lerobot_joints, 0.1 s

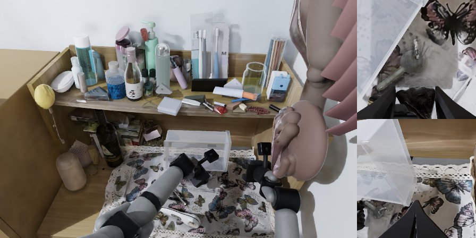R joints 5 9 10 -117 8 50 -22, 586 -211 131, 84 29 -46, 23 -96 -18, 0. L joints -27 -8 -28 -61 -19 44 -41, 580 -57 23, 28 -44 -85, -84 -55 1, 41. Camera 29 19 803, 76 4 -65, 7 -100 2
{"right_j1.pos": 5.5, "right_j2.pos": 8.8, "right_j3.pos": 9.9, "right_j4.pos": -116.9, "right_j5.pos": 8.0, "right_j6.pos": 49.7, "right_j7.pos": -22.5, "right_grip.pos": 0, "left_j1.pos": -27.1, "left_j2.pos": -7.7, "left_j3.pos": -28.2, "left_j4.pos": -60.7, "left_j5.pos": -19.2, "left_j6.pos": 44.3, "left_j7.pos": -40.8, "left_grip.pos": 46}

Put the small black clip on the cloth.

{"right_j1.pos": 5.5, "right_j2.pos": 8.8, "right_j3.pos": 9.9, "right_j4.pos": -116.9, "right_j5.pos": 8.0, "right_j6.pos": 49.7, "right_j7.pos": -22.5, "right_grip.pos": 0, "left_j1.pos": -27.4, "left_j2.pos": -9.0, "left_j3.pos": -27.2, "left_j4.pos": -58.8, "left_j5.pos": -20.1, "left_j6.pos": 43.0, "left_j7.pos": -40.2, "left_grip.pos": 33}
